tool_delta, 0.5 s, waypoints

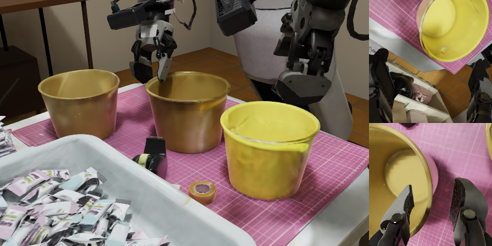R -69 298 792, -5 84 -55, -84 26 47, 43. L 134 190 514, -18 94 30, -1 -31 95, 85. Camera 416, 0 45 89, 100 1 0

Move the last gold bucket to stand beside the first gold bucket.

R487499519501500500457 L500500500500500500501
